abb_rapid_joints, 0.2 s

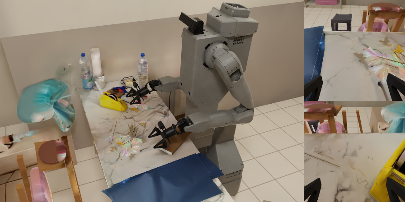R joints 30 -2 -3 125 -3 -27 1, 451 -242 132, 93 0 -37, 0 -100 -1, 89. L joints -30 3 2 -125 5 27 1, 449 233 131, 93 -3 -37, -2 -100 4, 89. Camera 896 1432 1300, -29 -77 -56, -94 35 0
T_ROB_R: MoveAbsJ [29.8,-2.5,-2.5,125.2,-3.4,-27.3,0.6], vmax, fine, tool0;
T_ROB_R: g_MoveTo 89.4;
T_ROB_L: MoveAbsJ [-30.2,2.8,2.1,-125.2,5.1,26.7,1.1], vmax, fine, tool0;
T_ROB_L: g_MoveTo 88.9;

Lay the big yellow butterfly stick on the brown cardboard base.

T_ROB_R: MoveAbsJ [29.7,-2.8,-3.5,125.9,-3.9,-28.2,1.3], vmax, fine, tool0;
T_ROB_L: MoveAbsJ [-30.4,4.4,1.7,-125.5,4.6,26.8,3.1], vmax, fine, tool0;
T_ROB_L: g_MoveTo 48.7;
